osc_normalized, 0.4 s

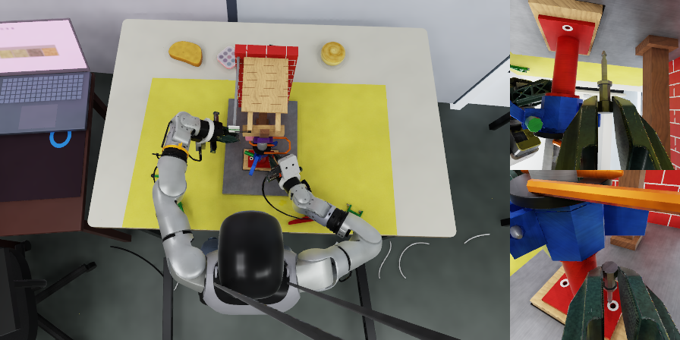R 329 -62 83, 85 46 -26, 46 -89 -6, 10. L 377 46 110, 4 -79 -62, 99 11 -7, 10. Camera -5 0 1024, 30 -1 -96, 0 -100 1

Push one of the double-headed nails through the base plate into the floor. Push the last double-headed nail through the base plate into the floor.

[0.000, 0.000, 0.000, 0.000, 0.000, 0.000, 1.00, -0.117, -0.036, -0.120, 0.170, -0.017, -0.180, 1.00]
